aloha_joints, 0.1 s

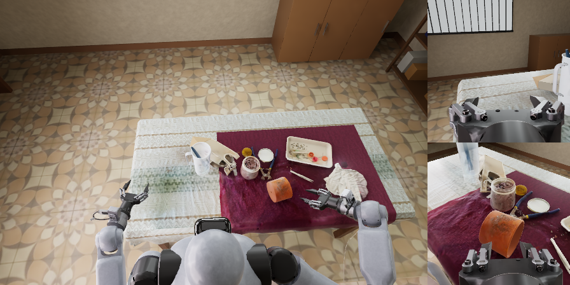R joints -137 33 108 106 46 -18 -71, 310 -450 172, 56 53 -64, 70 -71 3, 50. L joints 99 -63 -72 -135 -40 35 21, 420 336 192, 93 -24 -28, -25 -97 1, 90. Camera -97 5 1281, 55 -3 -83, -7 -100 0
[1.723, -1.094, -1.260, -2.353, -0.690, 0.611, 0.370, 1.00, -2.394, 0.582, 1.889, 1.856, 0.794, -0.312, -1.240, 0.56]

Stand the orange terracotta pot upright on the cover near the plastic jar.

[1.723, -1.094, -1.260, -2.353, -0.690, 0.611, 0.370, 1.00, -2.416, 0.393, 1.845, 1.668, 0.751, -0.132, -1.388, 0.55]
